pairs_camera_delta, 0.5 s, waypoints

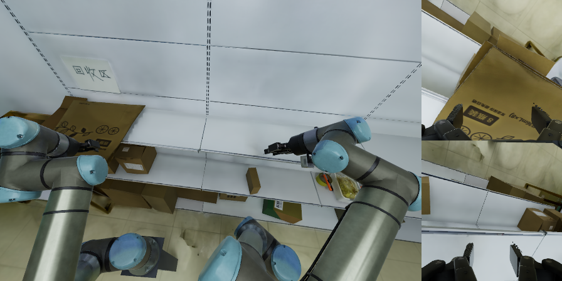R 265 51 701, -49 26 83, -87 -12 -48, 50. L -523 52 661, -21 23 95, -90 32 -28, 87. Camera 1184, 3 -65 -76

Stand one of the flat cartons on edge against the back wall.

R: position x=-126 y=-6 z=+10 rotation rx=-3.4 ry=-33.3 rz=+3.2 | L: position x=-127 y=+106 z=-96 rotation rx=+0.8 ry=-19.2 rz=-22.7
